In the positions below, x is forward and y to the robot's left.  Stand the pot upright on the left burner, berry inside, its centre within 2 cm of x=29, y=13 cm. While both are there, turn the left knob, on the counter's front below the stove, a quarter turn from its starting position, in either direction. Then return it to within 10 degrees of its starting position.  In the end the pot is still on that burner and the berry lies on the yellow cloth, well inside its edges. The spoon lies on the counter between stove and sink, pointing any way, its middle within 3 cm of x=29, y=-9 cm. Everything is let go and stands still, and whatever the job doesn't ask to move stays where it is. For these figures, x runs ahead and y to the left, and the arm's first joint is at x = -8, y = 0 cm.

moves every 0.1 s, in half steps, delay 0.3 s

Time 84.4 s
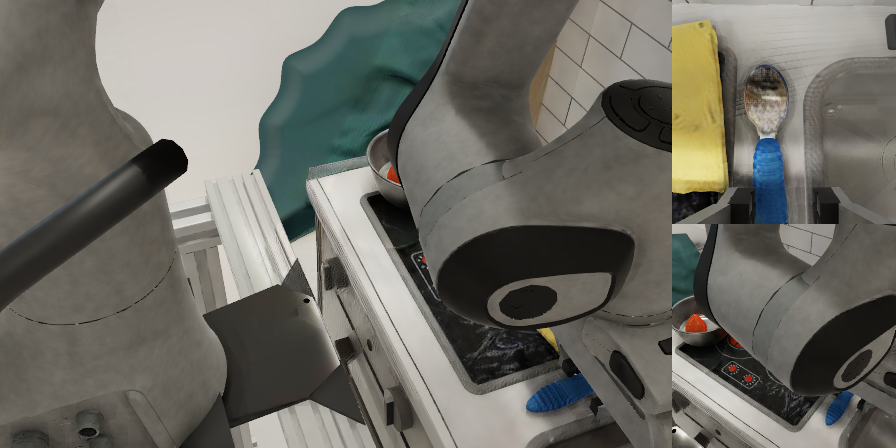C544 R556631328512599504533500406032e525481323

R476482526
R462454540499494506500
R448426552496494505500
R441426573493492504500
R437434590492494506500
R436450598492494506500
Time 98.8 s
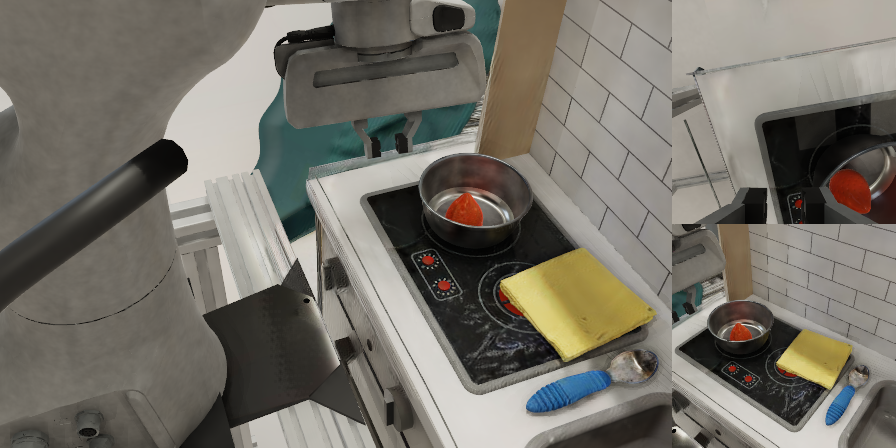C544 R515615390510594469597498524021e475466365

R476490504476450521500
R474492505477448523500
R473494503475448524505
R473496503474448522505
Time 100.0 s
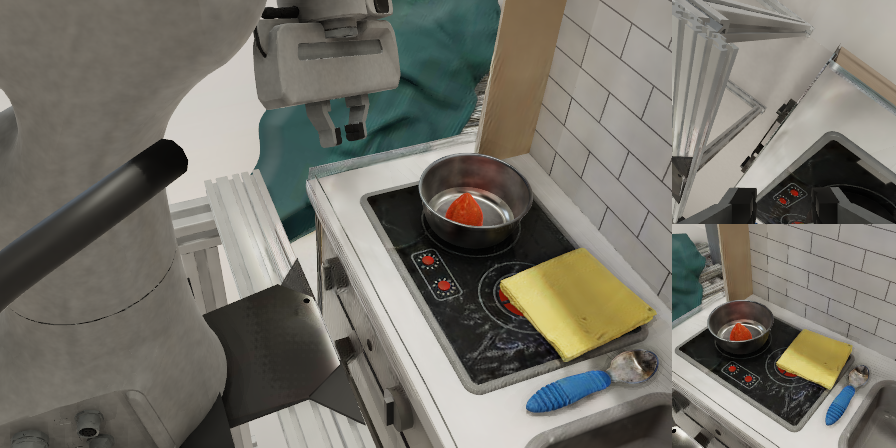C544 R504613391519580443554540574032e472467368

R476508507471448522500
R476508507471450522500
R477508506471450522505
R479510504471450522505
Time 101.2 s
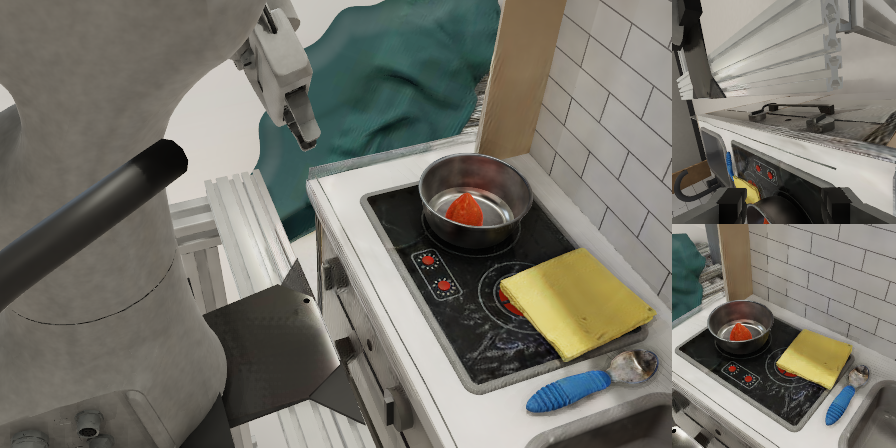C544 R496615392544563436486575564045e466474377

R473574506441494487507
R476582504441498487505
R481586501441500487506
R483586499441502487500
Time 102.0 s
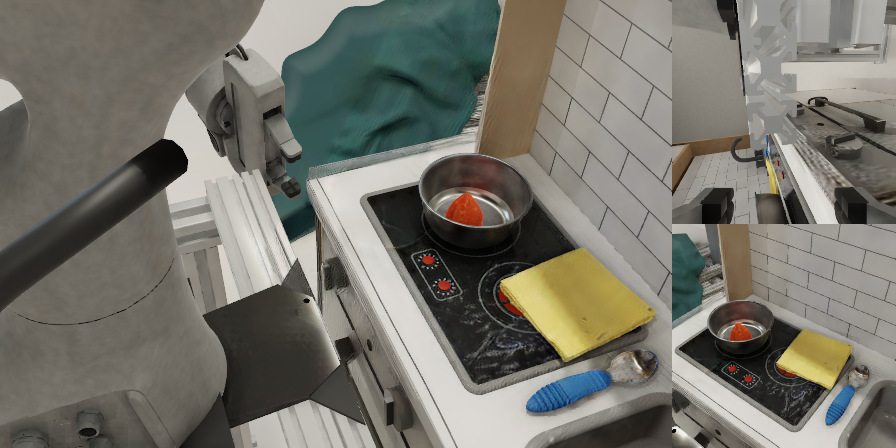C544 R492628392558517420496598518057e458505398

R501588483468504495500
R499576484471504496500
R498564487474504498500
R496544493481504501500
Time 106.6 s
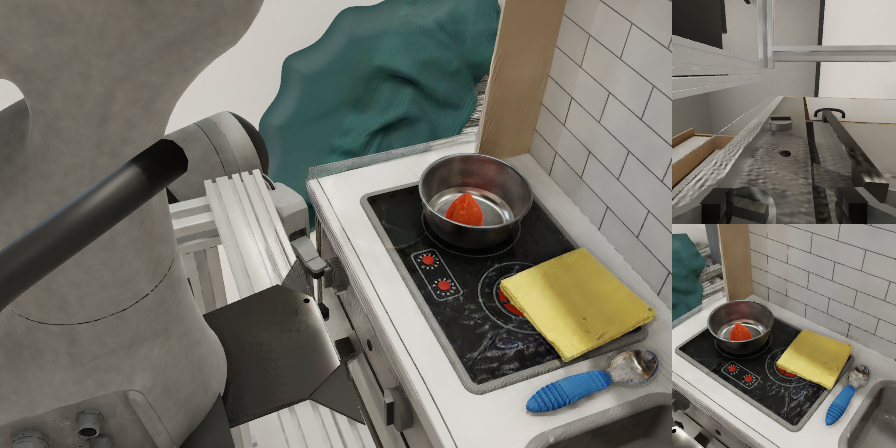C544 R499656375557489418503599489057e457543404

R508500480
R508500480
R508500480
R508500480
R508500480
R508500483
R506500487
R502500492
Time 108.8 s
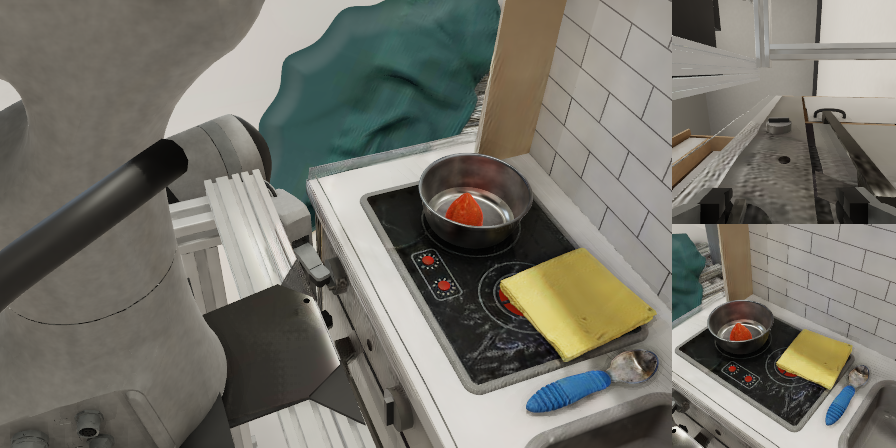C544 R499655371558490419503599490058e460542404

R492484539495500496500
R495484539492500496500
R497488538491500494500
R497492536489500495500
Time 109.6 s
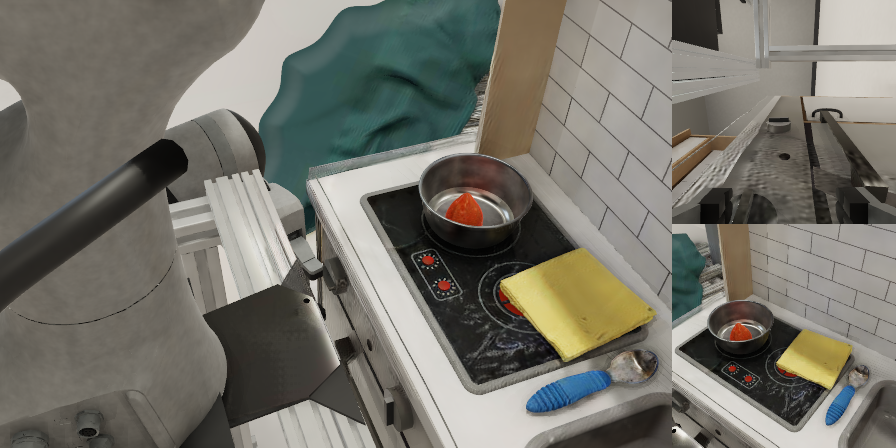C544 R498655375558491419503600492058e460542404

R498492518489500498500
R498492518489500498500
R498492518489500498500
R498494518491500497500
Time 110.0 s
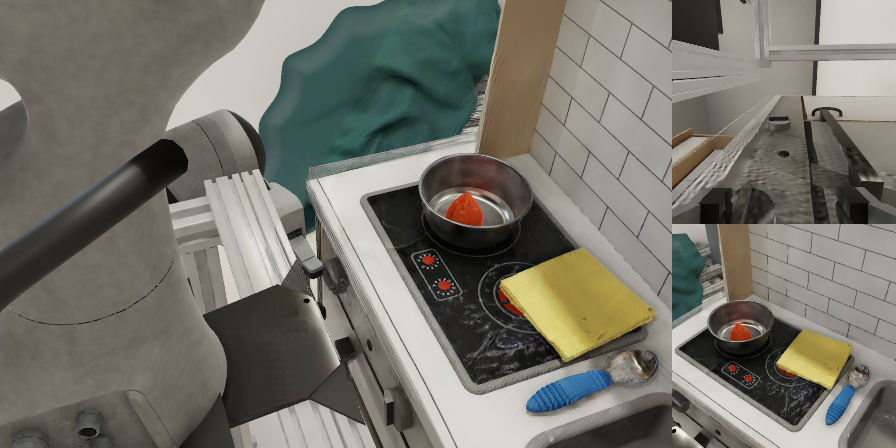C544 R498656375558490419504600491058e460543404

R497496514493500497500
R498496508
hold
hold
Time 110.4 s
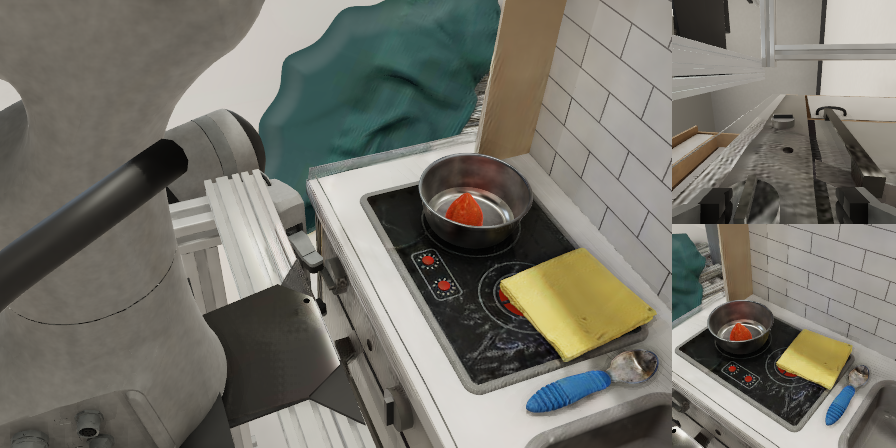C544 R498655377558487420504599487058e459544404

R501496497
R503498498
hold
hold
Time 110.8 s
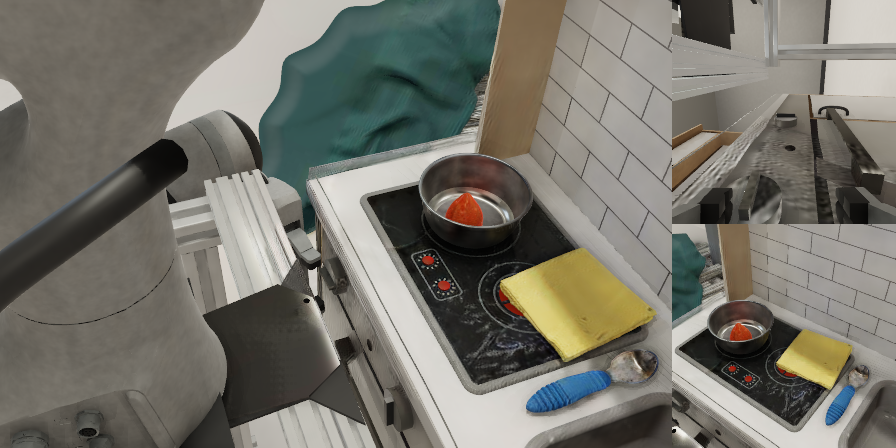C544 R497655377558486420505599486058e458545403

hold
hold
hold
R501504497
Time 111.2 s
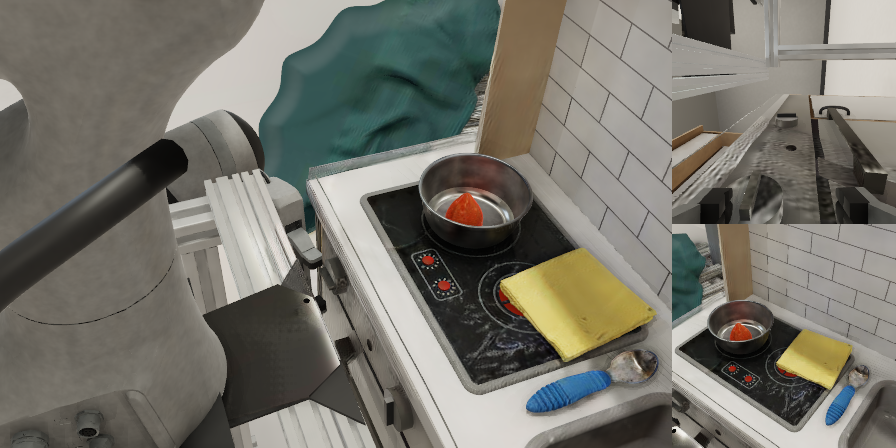C544 R498655377558485420505599486058e458546403

R502508496
R502512496497500499500
R503518493
R504520492
R504520492496500498500
R504518492
R506516491
R505512489494500499500
R505508489493500497500
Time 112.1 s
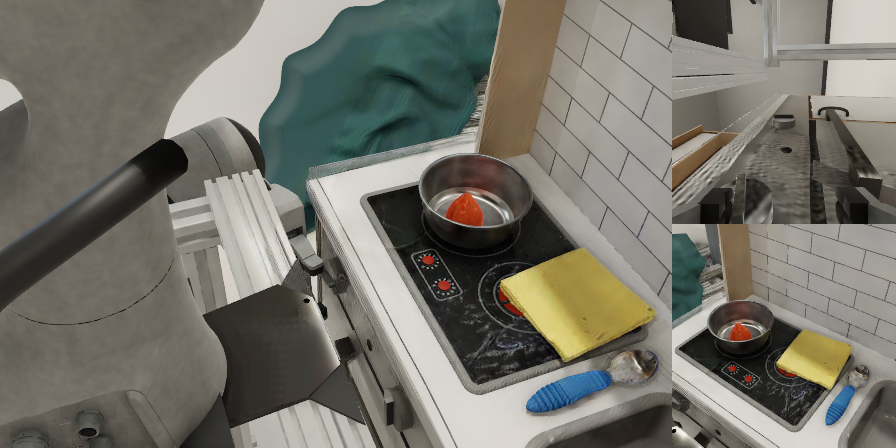C544 R498657376558484420505599485058e458548403

R506504491
R506502491
R506502494
R506500494
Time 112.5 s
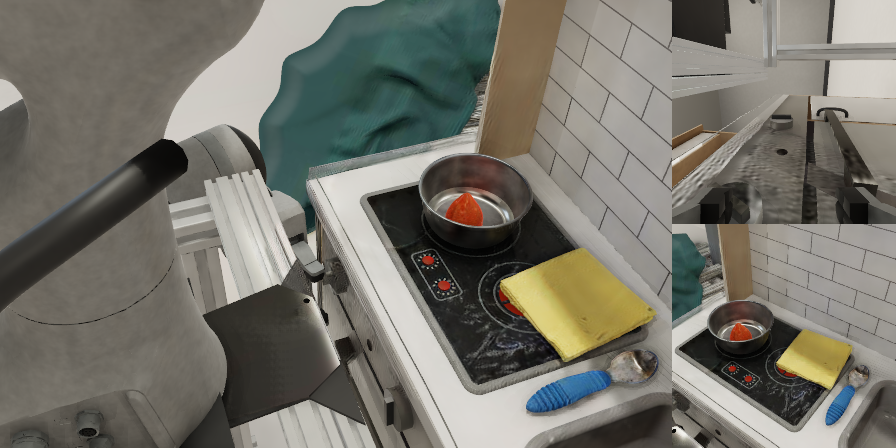C544 R499658375558483420505598483058e459549403

R505500497
R503498498
hold
hold
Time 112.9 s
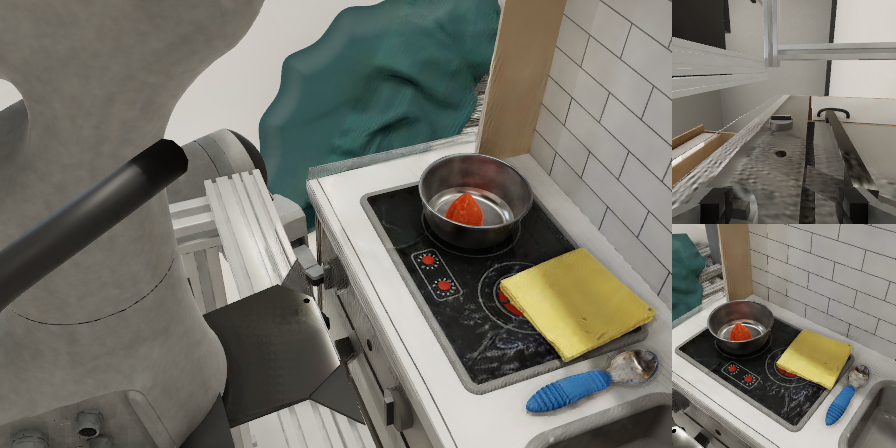C544 R499658374558482420506598482058e459550403

hold
hold
hold
hold
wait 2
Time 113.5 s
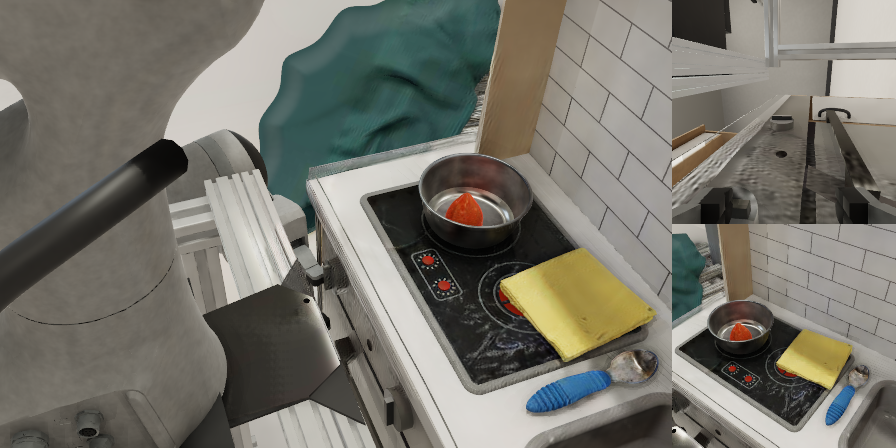C544 R499658374557482420506598482058e459550403

hold
R498500504
R492502510
R482502534
R471506558
R460484580513500506500
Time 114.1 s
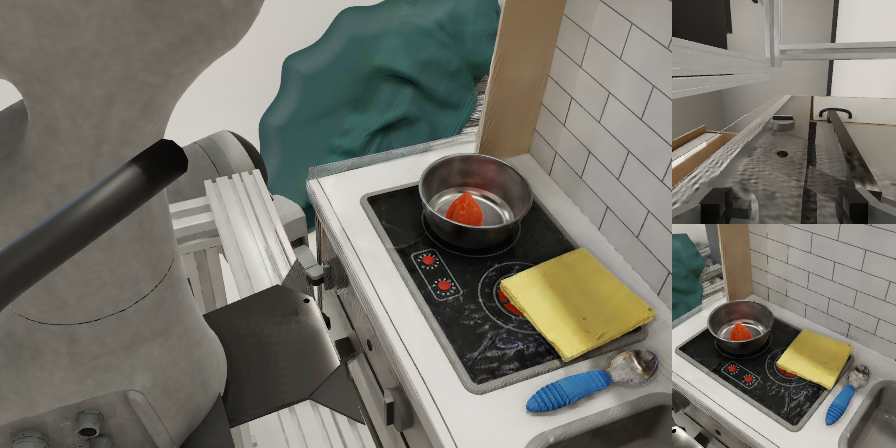C544 R499658374557480420507598481058e459551403

R453460592521500510500
R452418583534502515500
R452378573544504519500
R461354550548504521500
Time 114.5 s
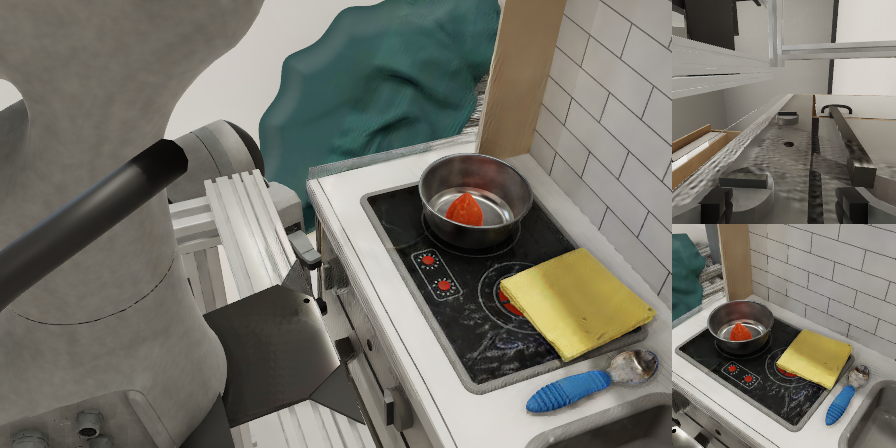C544 R497657382558483420507598484058e458547403

R468344528552506520500
R477364506556506523500
R485388488560506525500
R491408479563504525500
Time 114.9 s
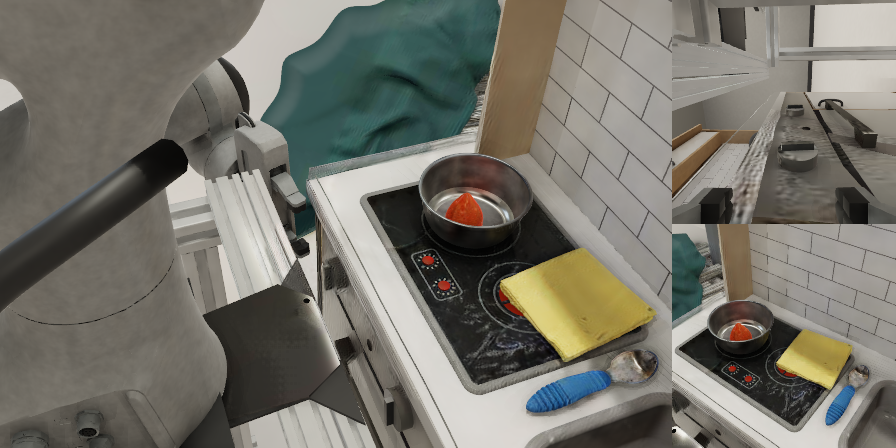C544 R492641394558499418501600500058e459528403

R495418474564502524500
R501424476564500524500
R504426478564500524500
R512432478564498524500
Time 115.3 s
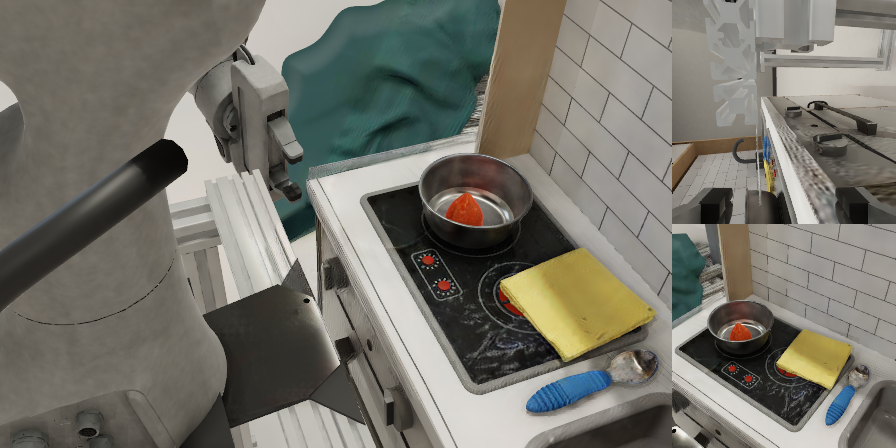C544 R492628396553526419491596525058e464502397

R518436476564498527500
R528444474557490532500
R534452472552484538500
R545460470547478541500
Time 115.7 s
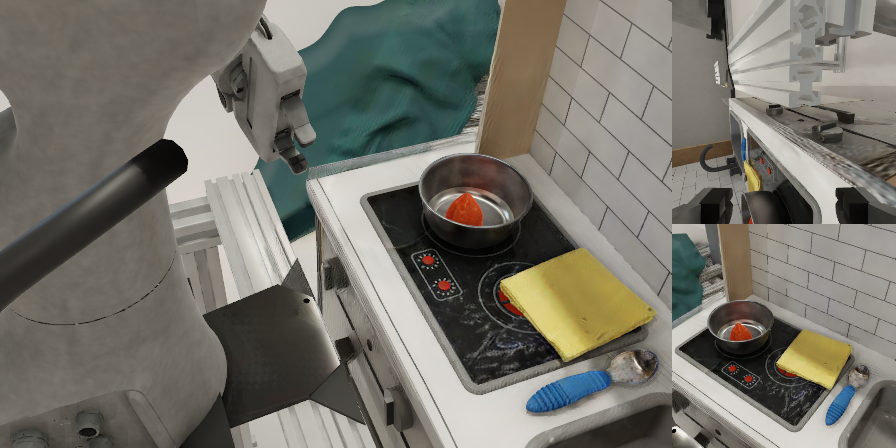C544 R495620395548552429482585550058e469483385

R550468471543474543500
R557474469542472544500
R558480471542470544500
R559484473540470545500
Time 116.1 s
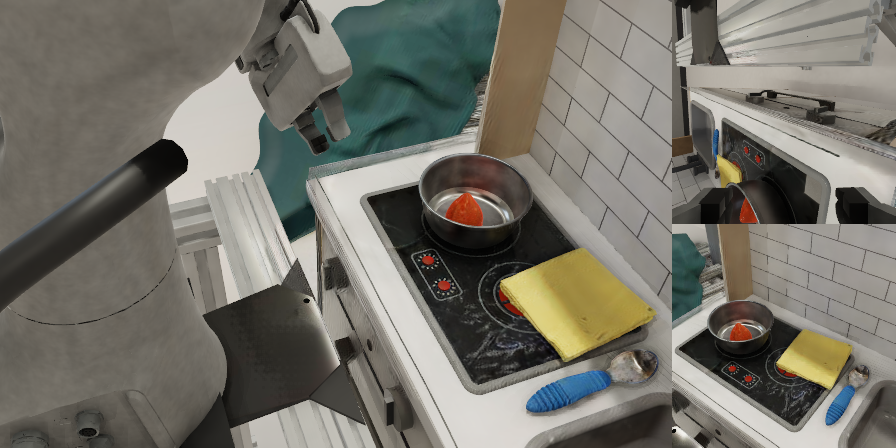C544 R504615392542573446465568564058e476471371

R558488475540470545500
R560492479542470544496
R562494480541470543500
R540494488533478531500
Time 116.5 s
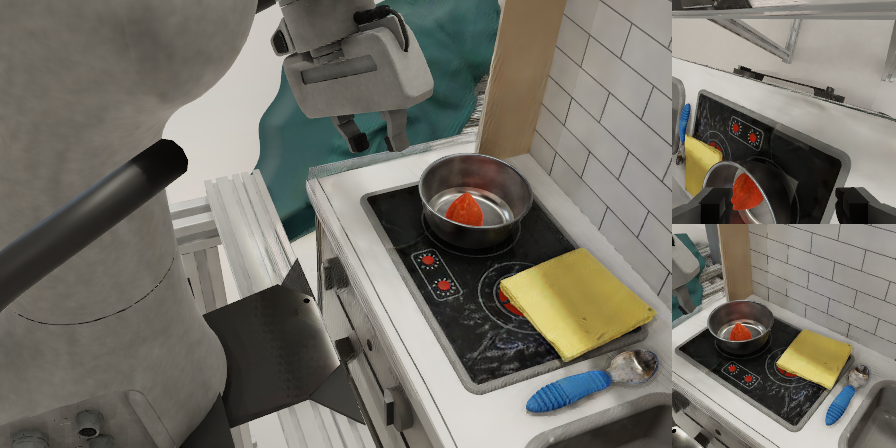C544 R517615388531588464444548567058e484466361

R535496491531480528500
R525500498527482525500
R523504502527482525500
R517506503523486520500
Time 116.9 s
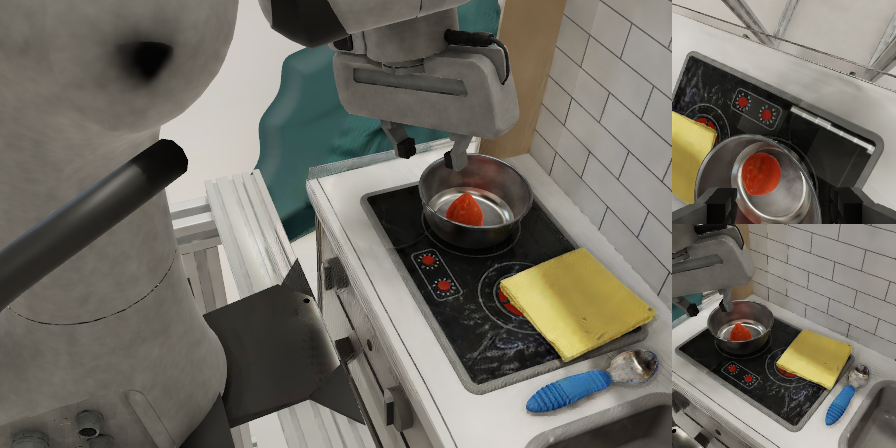C544 R529615384519596479430528566053e492465354

R513506506522488519494
R509506511520488515494
R507504514519490514500
R508502516518492509505
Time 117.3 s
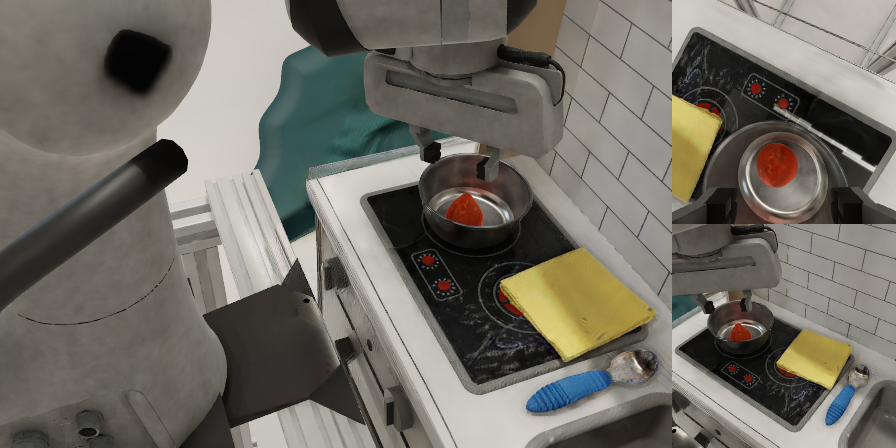C544 R534615382509599487424515563049e498466350

R511502517517492508500
R512502518517492508500
R512502518517494508500
R509500518516494506500
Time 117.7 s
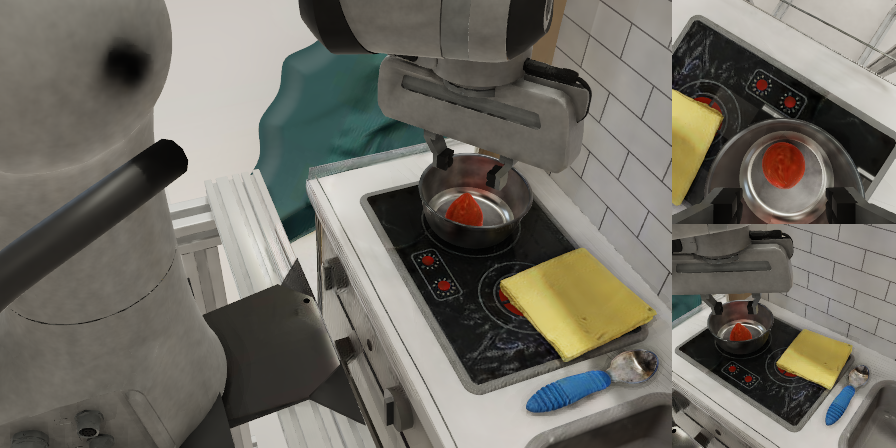C544 R537616381503600492421508560047e502467346

R505500518512496504500
R501498519511498502500
R496498519510498501500
R494496521509498499500
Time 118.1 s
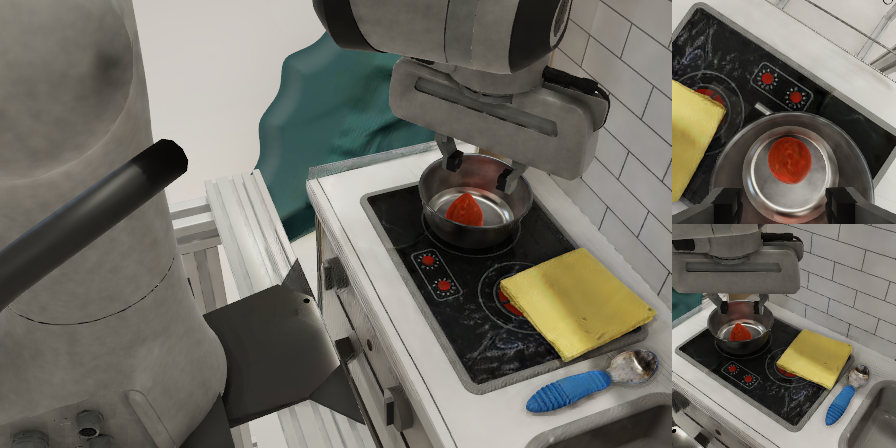C544 R539617380500600495419503558047e505468343

R495496518509498499500
R496496515507500500500
R497498509
hold
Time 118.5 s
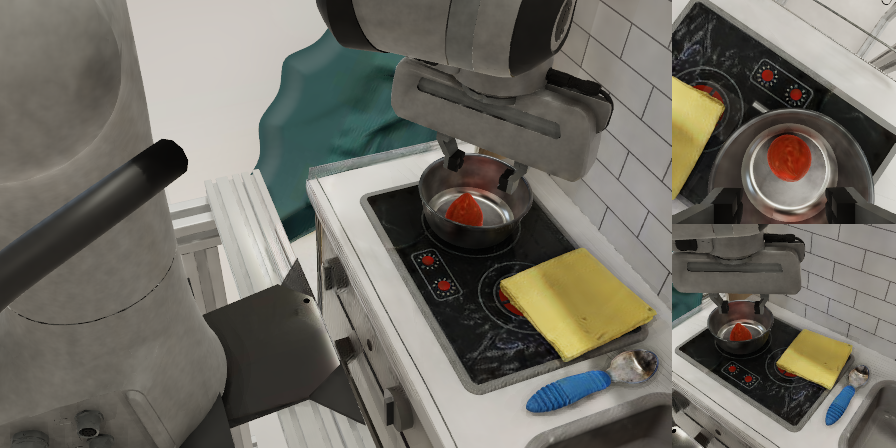C544 R539617382500600497418501558047e506468343

hold
hold
hold
hold
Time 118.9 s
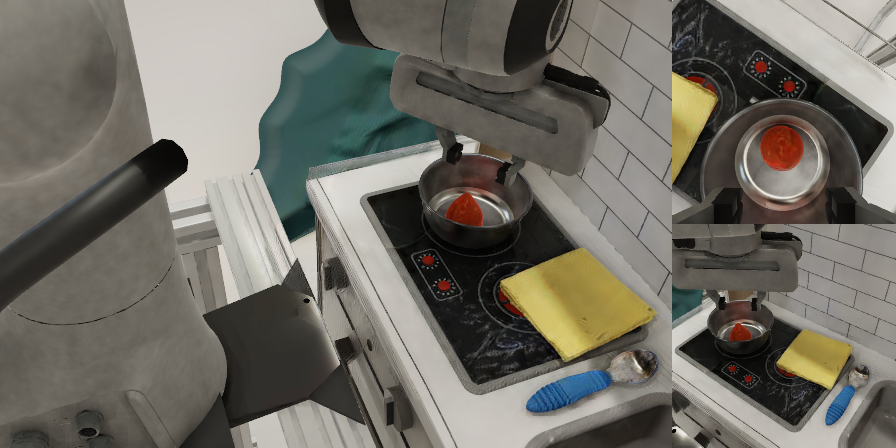C544 R539616383500600500419500558047e506468342

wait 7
R494514492506500494500
R489532483512500489500
R486550483511500491500
R485558488507500496500
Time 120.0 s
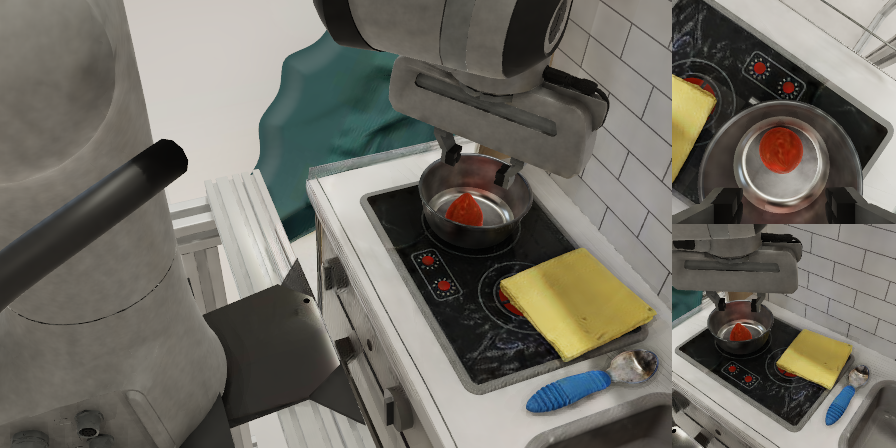C544 R538617383500600501419499558047e507469344

R492556498
R501550504
R509544506
R513538508
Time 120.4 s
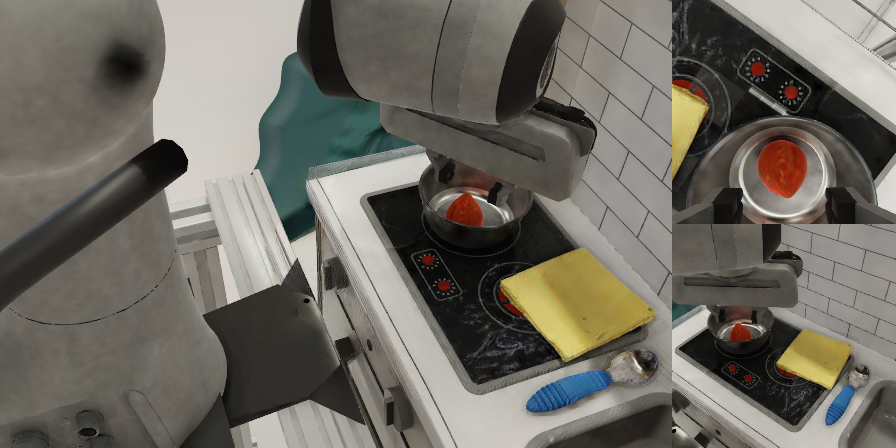C544 R536622380503600506418499558047e508472349

R513534508
R511530509
R511530509
R510530508
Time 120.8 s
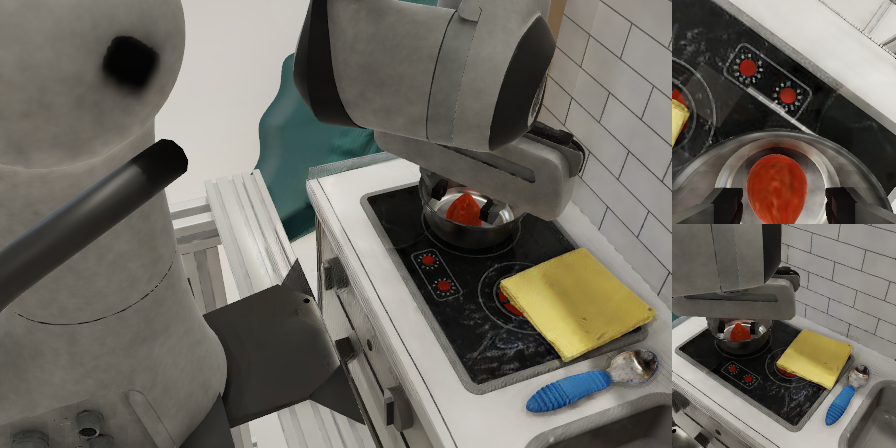C544 R536627380503600506418499558047e511476354

R510528508
R509524506
R509518506
R509514506
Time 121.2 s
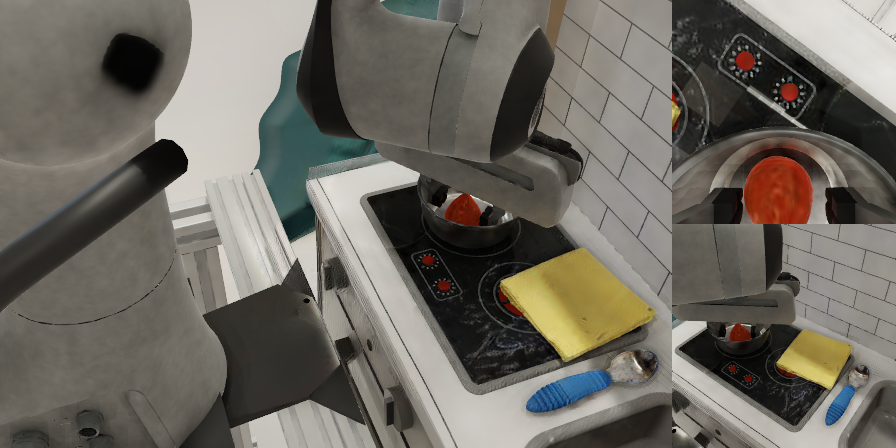C544 R536629380503600507418499557047e512478356

R509512506
R509510506
R506510506
R505508504
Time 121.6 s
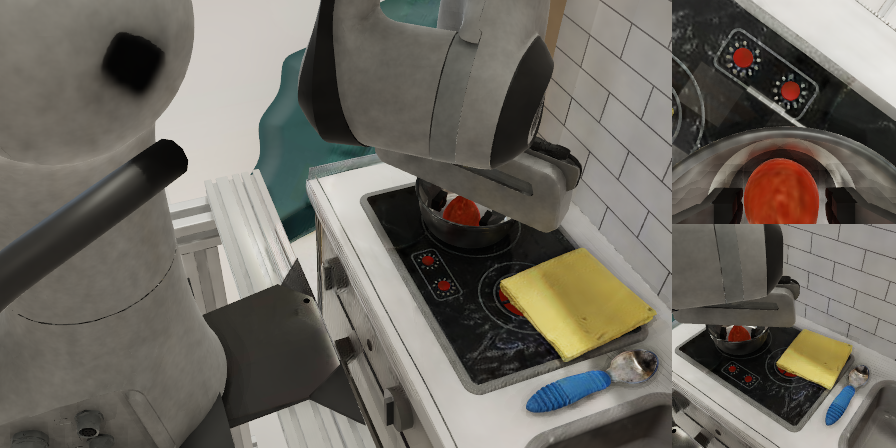C544 R536630380503600506418499558047e513480358

R504504502
hold
hold
hold
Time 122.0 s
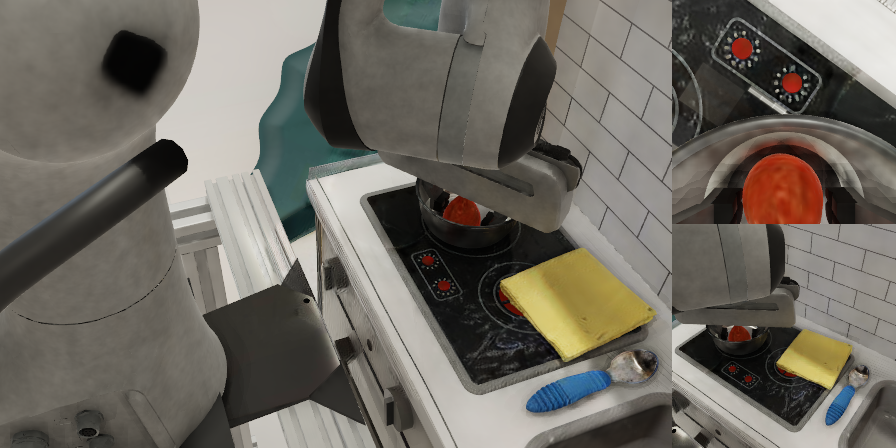C544 R537632381504600506418500558047e513481359

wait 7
R499496498500500500484
R499496498500500500484
R499496498500500500492
R499496498500500500493
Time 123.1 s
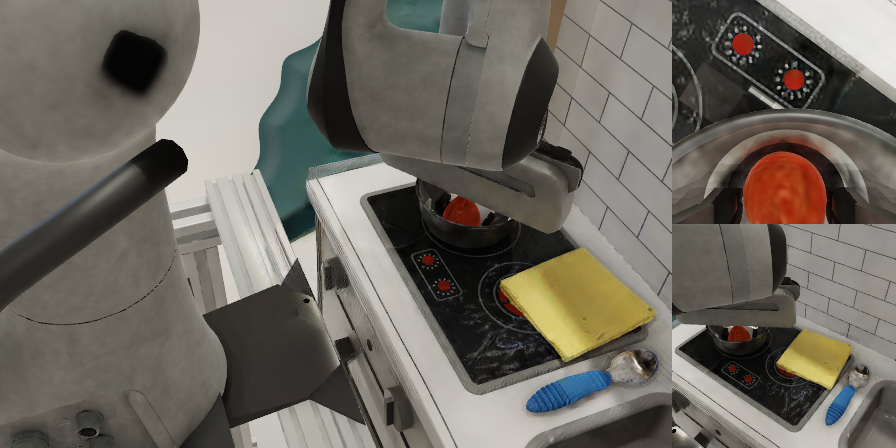C544 R537632381504600506418500558039e513481360

R499496498500500500493
R496472498
R495448496
R494420492
R496400486
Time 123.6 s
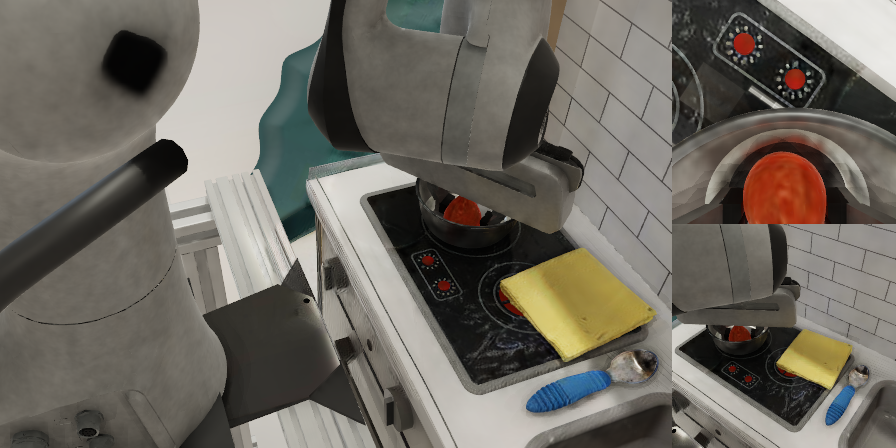C544 R537631381504600506418500558039e513480357

R515414461497502495490
R535434438496500491490
R536462432496498491490
R541486429497498492490
